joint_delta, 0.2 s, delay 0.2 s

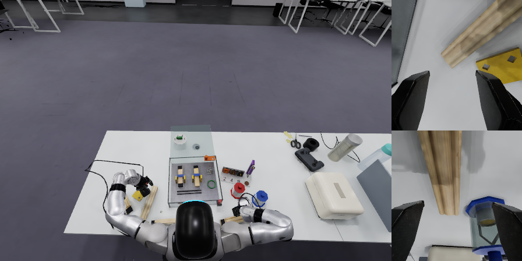R joints -44 -103 80 -55 -15 53 59, 152 -289 66, 8 -35 -93, 98 18 2, 60. L joints -77 79 -87 30 1 -66 -55, 274 240 106, 10 -25 -96, -49 83 -26, 42. Camera -108 13 1027, 65 -3 -76, -3 -100 2

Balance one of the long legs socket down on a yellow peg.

R541521548482381560528499 L500500500500500500500501
